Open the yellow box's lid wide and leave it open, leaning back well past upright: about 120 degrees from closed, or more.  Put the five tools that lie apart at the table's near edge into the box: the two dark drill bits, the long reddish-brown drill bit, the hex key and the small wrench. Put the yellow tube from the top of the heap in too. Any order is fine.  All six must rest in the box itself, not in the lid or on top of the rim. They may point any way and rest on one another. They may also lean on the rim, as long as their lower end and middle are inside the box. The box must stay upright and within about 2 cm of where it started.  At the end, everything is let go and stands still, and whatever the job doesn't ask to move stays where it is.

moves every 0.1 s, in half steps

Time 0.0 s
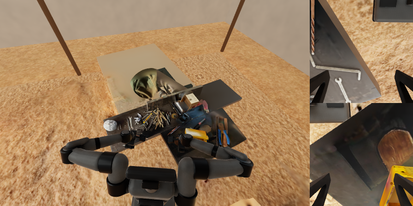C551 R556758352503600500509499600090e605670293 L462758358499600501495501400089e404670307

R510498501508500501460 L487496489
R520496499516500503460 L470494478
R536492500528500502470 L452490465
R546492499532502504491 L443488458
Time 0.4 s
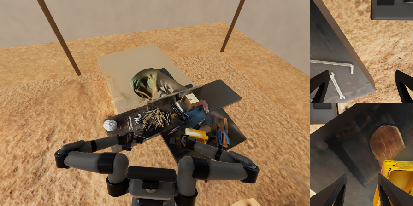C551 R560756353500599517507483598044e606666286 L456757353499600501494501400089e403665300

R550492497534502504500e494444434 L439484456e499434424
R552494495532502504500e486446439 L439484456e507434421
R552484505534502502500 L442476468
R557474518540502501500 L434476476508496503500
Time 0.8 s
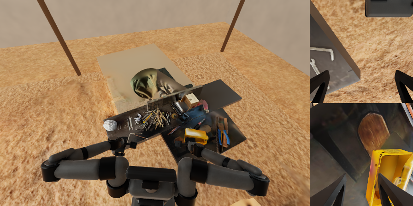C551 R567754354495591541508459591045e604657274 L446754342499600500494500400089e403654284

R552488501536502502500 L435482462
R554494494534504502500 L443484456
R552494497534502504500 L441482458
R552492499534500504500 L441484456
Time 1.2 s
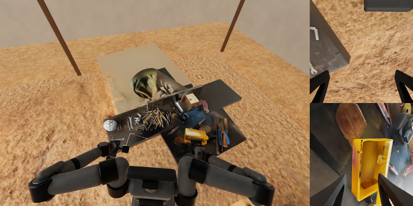C551 R576750355492576565509436576045e602653267 L434751334499600502495502400089e407648267

R552494497534502502500 L441484452e530494402
R550494495534502504500 L439484452e532504400
R540498493526500504500 L434476468504498502500
R534500494518500501500 L440476470
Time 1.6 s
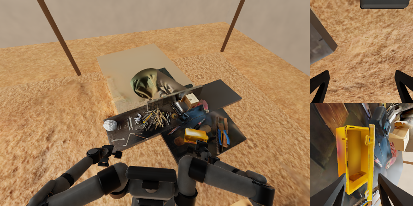C551 R584748355490559580511421560045e602653266 L425748324500600501493501400089e413647250

R518500497510500501500 L460490473
R508504495 L464492476
R504504496 L468492474e521516455
R504504498 L464492474e521520453
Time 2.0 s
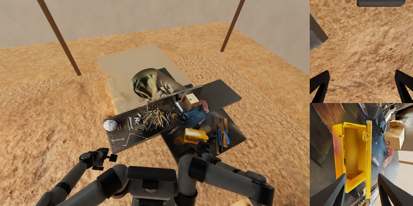C551 R586748355489556582512419557045e602654267 L419747319500600501494501400089e417648242

R504504498 L469492484
R504504496 L481494491
R502504498 L481496489
L483496489
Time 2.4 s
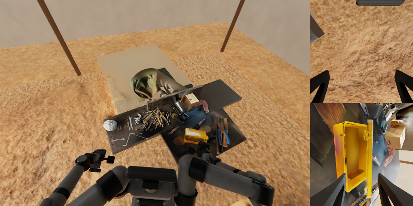C551 R586748355490556582512419557045e602654267 L416746316500600501494501400089e419649238

L483496491
L484496493e509514479
L484496493e509516477
L485496491
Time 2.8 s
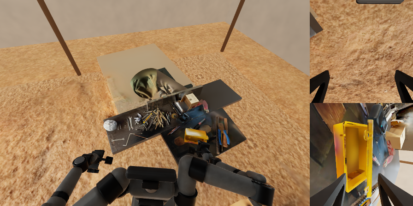C551 R586748355490556582512419557045e602654267 L414745315499600501494501400089e420651235

L487496491
L489498493
L492500497
L494500498
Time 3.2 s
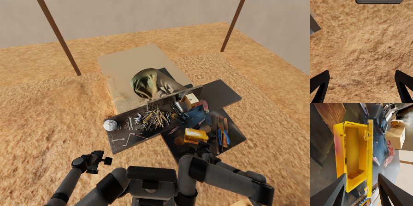C551 R586748355490556582512419557045e602654267 L413745314499600501494501400089e421651234

L494500498
L494500498
L494500498
L496500500
hold
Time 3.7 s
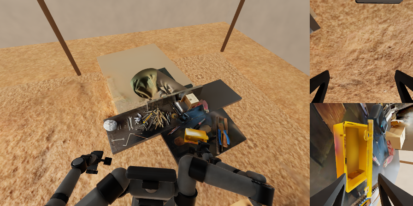C551 R586748355490556582512419557045e602654267 L413745314499600501495501400089e421651234

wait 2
R504510528
R510520553500496498500
R508524568500494500500
R506528564
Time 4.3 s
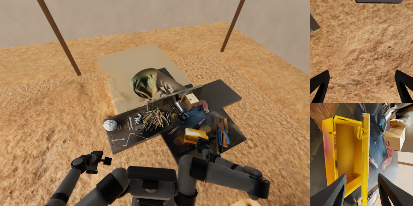C551 R589752364489556582510418557045e605659273 L413745314499600501495501400089e421651234

R504536558
R499530552
R499526544
R498496526500498500476
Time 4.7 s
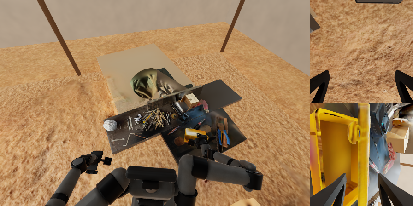C551 R590757374488556582510419557039e606666280 L413745314499600501495501400089e421651234

R495468512500500500476
R499464510482500503476
R503472514468500506491
R506468524466500504500
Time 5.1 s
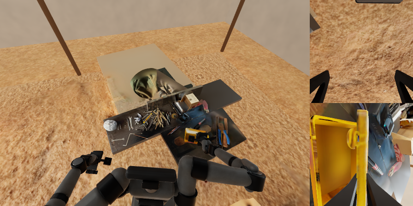C551 R589753376486568572512429569012e606662279 L413745314499600501495501400089e421651234

R505474522462500504500
R502476526462500506500
R502478528462500506500
R500482528462500506500
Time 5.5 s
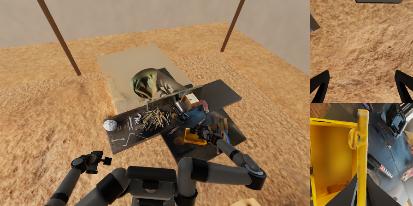C551 R590749381483584551515451586011e605661282 L413745314499600501495501400089e421651234

R500484528462498506500
R498486530464498508500
R496488530462500508500
R496492530462500506500
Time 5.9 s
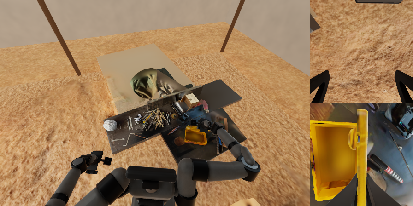C551 R591747386479594527517476596011e605664291 L413745314499600501495501400089e421651234

R496494530462498506500
R496496532462498508500
R496500532462498508500
R494502532462498506511
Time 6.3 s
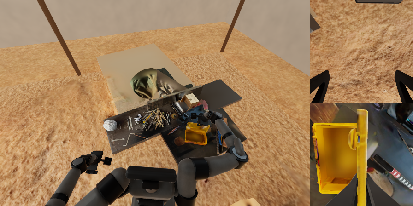C551 R593747393474597501518504598012e601671304 L413745314499600501495501400089e421651234

R494502532462498506511
R490502535478498505521
R489504539494498504515
R495506542506490496518
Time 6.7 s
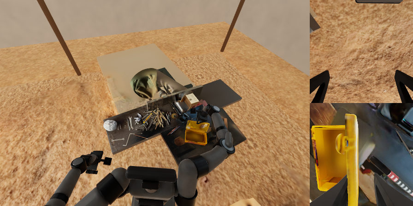C551 R593748400473596489517516597036e594677317 L413745314499600501495501400089e421651234

R501512546511482489511
R495516542517474487506
R493518539521472485500
R498522530517478487500
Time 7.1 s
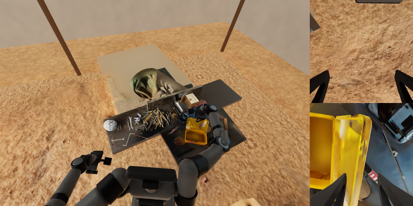C551 R594751408485599497501503600044e591680320 L413745314499600501495501400089e421651234

R498524528511484491500e479508519
R496494504505494486500e496478498
R497460482502500476500
R496436470505500482500
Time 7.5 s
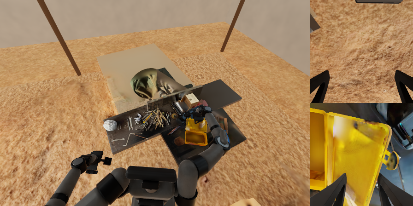C551 R591753406496600498495502600044e591677319 L413745314499600501495501400089e421651234

R509438459507504488500
R516460439501504492500
R512474435
R507484461
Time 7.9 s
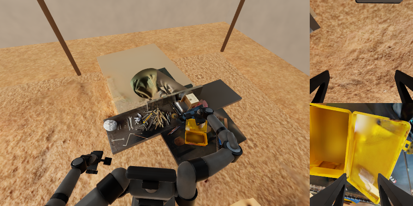C551 R591746396500600499496501600044e597668309 L413745314499600501495501400089e421651234

R506484468
R502480468
R502480464
R506484476
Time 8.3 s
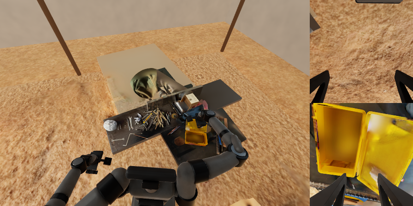C551 R592744389500600499497501600044e599664303 L413745314499600501495501400089e421651234

R503486480
R499488484
R501490484
R503490486
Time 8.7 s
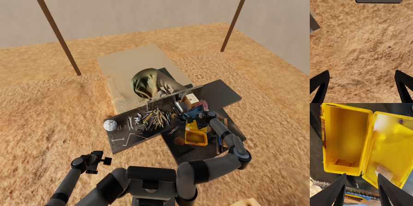C551 R592742385500600499497501600044e600662300 L413745314499600501495501400089e421651234

R501490488
R499490490
R499492490
R499492488
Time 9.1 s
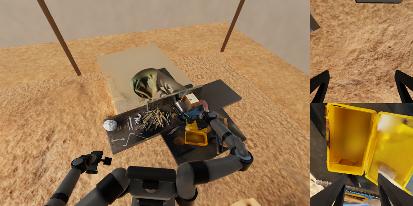C551 R592742384500600499497501600044e600661298 L413745314499600501495501400089e421651234

R501494492
R502494498
R500494500
R500494500
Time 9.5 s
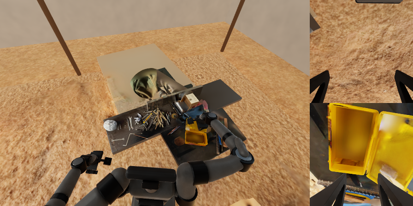C551 R592741383501600499497501600044e601660297 L413745314499600501495501400089e421651234

R500494500
hold
hold
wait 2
R482502499500500502494
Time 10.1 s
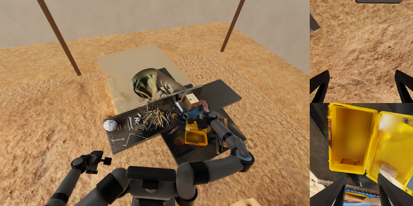C551 R592741383501600500497500600044e601660297 L413745314499600501495501400089e421651234

R464504498500500504494
R444506498
R434508500500496504500
R422508501500494506500
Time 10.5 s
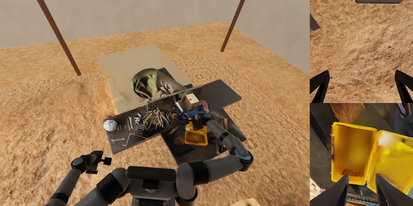C551 R581742382498600500497500600038e600660298 L413745314499600501495501400089e421651234

R424508499500496504500
R426508499500498504500
R424508501500496506500
R426508499500496506500
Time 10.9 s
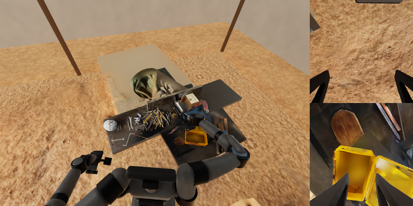C551 R567743382494600500496500600038e598662302 L413745314499600501495501400089e421651234

R426508497
R424508497498496504500
R422508499498496506500
R424508501500496506500
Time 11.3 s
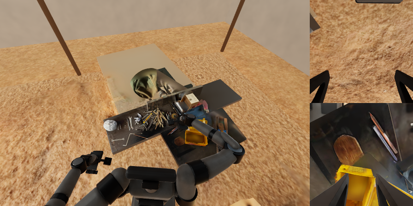C551 R552745381491600499495500600038e596664307 L413745314499600501495501400089e421651234

R424508499
R424508497500496504500
R422510495498496506500
R424510497498496506500
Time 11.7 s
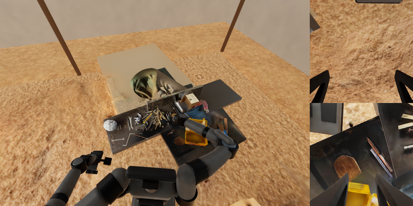C551 R538745381489599500494500600038e592666313 L413745314499600501495501400089e421651234

R424510497498496506500
R422510497500496506500
R422510497500496506500
R420508497498496506500
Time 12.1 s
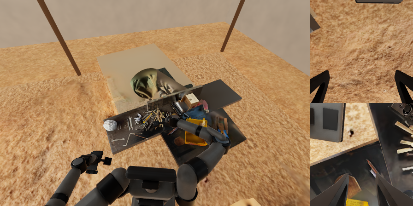C551 R526748380487599499492500600038e588670319 L413745314499600501495501400089e421651234

R422506499498498506500
R422506501
R424508499500498506500
R422506499500496506500
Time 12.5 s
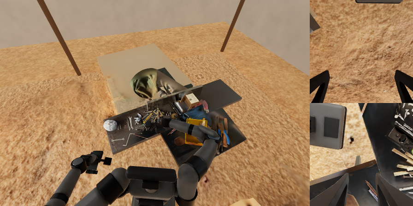C551 R509749379483599498490500600038e580675327 L413745314499600501495501400089e421651234

R424506499500498506500
R424506501500498506500
R422506499500498506500
R424506499500498506500
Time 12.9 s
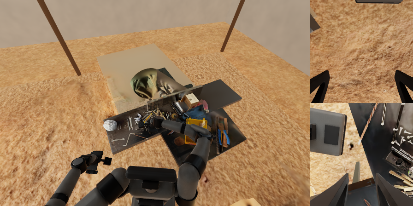C551 R495751379480598498489500599038e572680332 L413745314499600501495501400089e421651234

R422506499500498506500
R422506499500498506500
R422506501500498506500
R422504501500498506500
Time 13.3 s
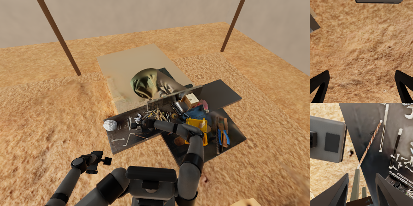C551 R481753378477597497488501599038e561685336 L413745314499600501495501400089e421651234

R422504501500498506500
R422504499500498506500
R422504499501498508500
R424504499501498508500
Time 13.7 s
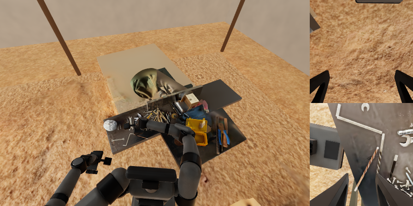C551 R468754378474597496487501599038e552688339 L413745314499600501495501400089e421651234

R424504499500498506500
R422504499500498506500
R418502497500496506500
R420502497500496506500
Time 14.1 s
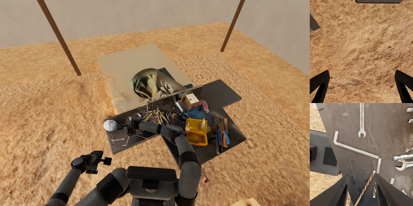C551 R453756378472596496486500599038e538691339 L413745314499600501495501400089e421651234

R420502495501496508500e435518494
R419502493501498508500e435518490
R425504493498498506500
R447500493
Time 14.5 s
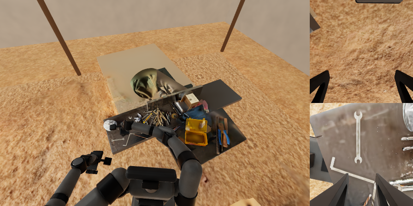C551 R440758377469595496486499599038e528693338 L413745314499600501495501400089e421651234

R458500495
R462506498498498504500
R464508498
R466504496
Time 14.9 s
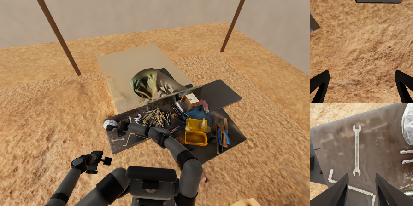C551 R434759377468595496485499599038e521693336 L413745314499600501495501400089e421651234

R476500496
R484504497
R492510501500500504500
R496514500
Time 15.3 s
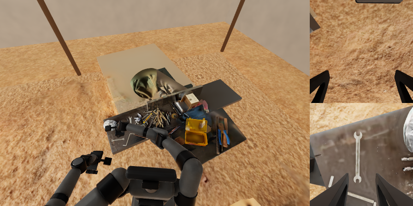C551 R430760376467594495484500599038e518694335 L413745314499600501495501400089e421651234

R494512500
R496510502
R496512502
R492508501
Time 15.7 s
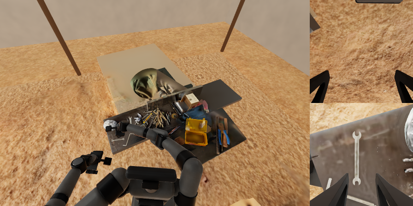C551 R430763377466594495485500599038e517695335 L413745314499600501495501400089e421651234

R494504500
R496500500
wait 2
R489522493
R481540481500502500500
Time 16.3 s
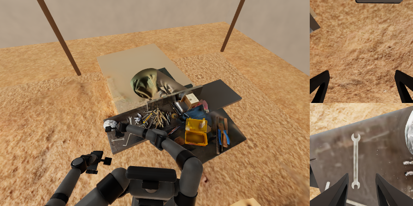C551 R429764377466594496485499599038e517696335 L413745314499600501495501400089e421651234

R484554477
R487554485
R493540492
R496528494
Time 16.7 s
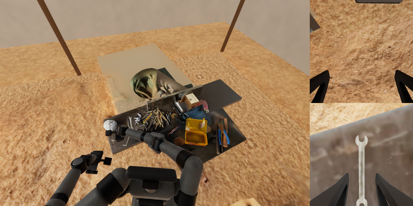C551 R428775374466594495486500599038e512700332 L413745314499600501495501400089e421651234

R494514498
R494510496
R498506498500502500472e502512498
R500506498500502500472e504512498
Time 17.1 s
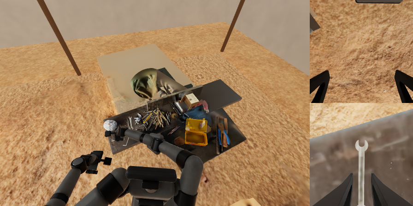C551 R426776374466594496485499599026e511701331 L413745314499600501495501400089e421651234

R504506498498502500485
R506506500498500500494
R508506499498502500494
R506506500498502500494
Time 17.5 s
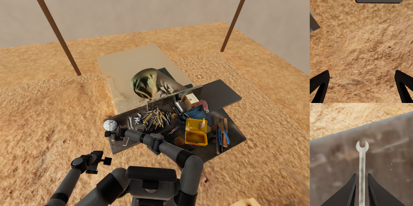C551 R426776373465594496485498599016e512702331 L413745314499600501495501400089e421651234

R506494500498502498485
R504482500
R502454500
R498430500
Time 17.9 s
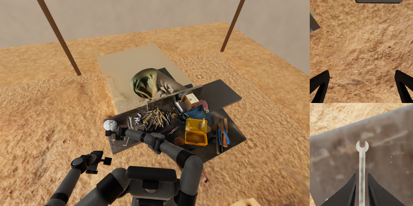C551 R428773373467594496487500599016e513701332 L413745314499600501495501400089e421651234

R494424500
R494430500
R498460500
R500486500
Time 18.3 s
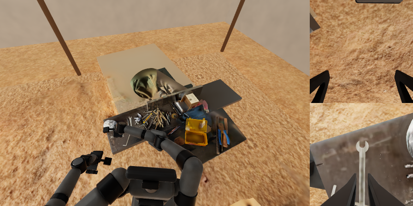C551 R427762374466594497487498599016e515696334 L413745314499600501495501400089e421651234

R498494496
R498496496
R496494494
R496494494
